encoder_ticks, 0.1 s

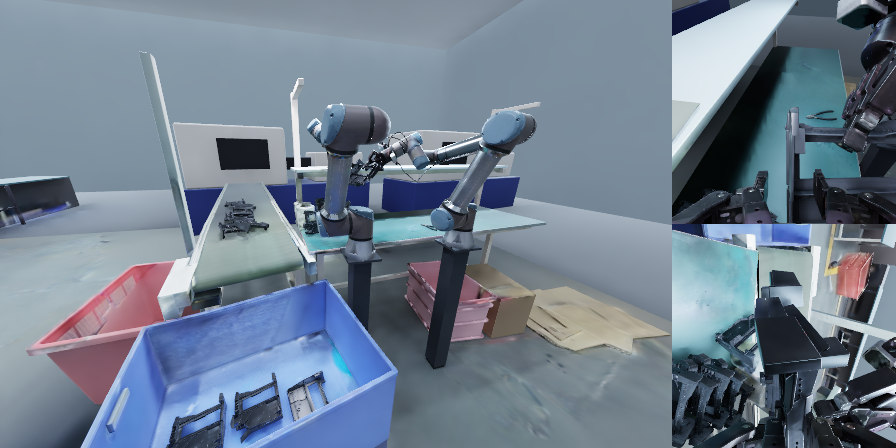R joints 109 -113 129 -156 -48 41, 302 151 411, 33 81 -48, -16 55 82, 17. L joints 91 -115 114 -103 -137 -108, 357 229 419, 18 -72 -66, -97 -24 -1, 43. Camera -900 611 473, 93 -22 -30, -23 -97 0
3290,761,3517,277,1496,2515,17,3089,743,3345,871,486,824,43

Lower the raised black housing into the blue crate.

3290,761,3517,277,1496,2515,0,3049,741,3394,780,490,765,44
